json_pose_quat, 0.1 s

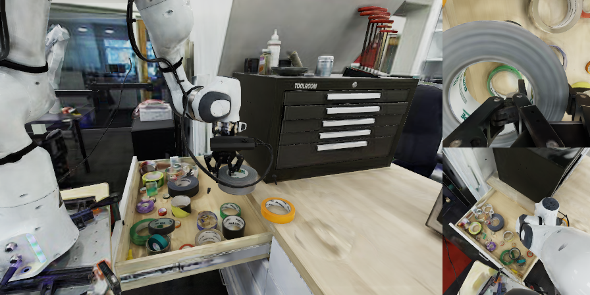R 502 51 70, -2 1 -100, -94 34 2, 37. Camera 177 -537 448, 44 82 -36, 88 -47 2
{"arm": {"position": [0.502, 0.051, 0.070], "rotation": [0.006, 0.576, -0.817, -0.009], "gripper": 0.037}}

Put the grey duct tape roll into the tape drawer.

{"arm": {"position": [0.489, 0.127, 0.062], "rotation": [0.002, 0.573, -0.820, 0.000], "gripper": 0.000}}
